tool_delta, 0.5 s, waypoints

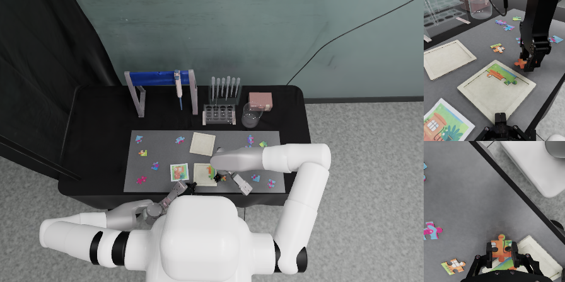R 54 1154 293, 1 100 0, -69 1 -73, 28. L -74 1168 255, 64 47 61, 69 0 -72, 0. Camera 1186, 1 93 38, 100 -1 0

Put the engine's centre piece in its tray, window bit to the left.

R440539500499500414494 L500500500
